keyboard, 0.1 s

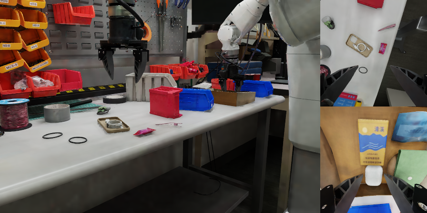R 349 210 1313, 9 99 9, -73 0 68, 53. L -102 73 748, 0 100 0, 85 0 -52, 82. Camera 239, 0 20 98, 100 0 0

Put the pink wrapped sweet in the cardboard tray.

R> a1 r9 w1 x1
